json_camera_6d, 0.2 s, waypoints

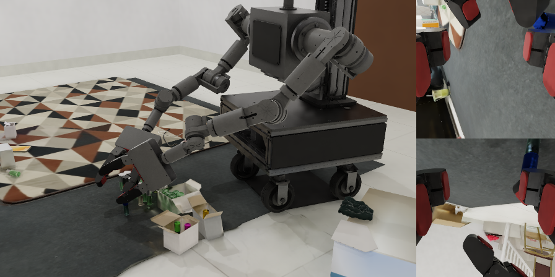R -389 197 1905, -38 77 -51, 92 28 -27, 106. L -377 182 1845, -74 37 55, 48 87 6, 106. Camera 947, 0 -94 -34
{"right": {"position": [-0.389, 0.197, 1.905], "rotation": [0.071, 0.573, 0.816, 0.921, 0.277, -0.275], "gripper": 0.106}, "left": {"position": [-0.377, 0.182, 1.845], "rotation": [0.462, -0.311, 0.831, 0.481, 0.875, 0.059], "gripper": 0.106}}

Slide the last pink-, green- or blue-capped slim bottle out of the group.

{"right": {"position": [-0.388, 0.197, 1.906], "rotation": [0.077, 0.575, 0.814, 0.920, 0.274, -0.281], "gripper": 0.106}, "left": {"position": [-0.375, 0.183, 1.846], "rotation": [0.462, -0.319, 0.828, 0.485, 0.872, 0.066], "gripper": 0.106}}
